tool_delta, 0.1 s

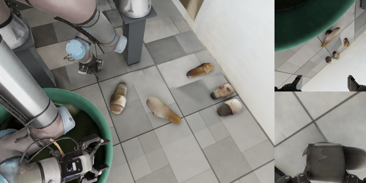R -197 897 623, 8 91 41, -98 0 20, 59. L -55 650 80, 76 55 34, 5 -57 82, 87. Camera 1003, 6 90 44, 100 -7 0

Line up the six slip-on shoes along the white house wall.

R498500496500500500460 L500500500500500500501
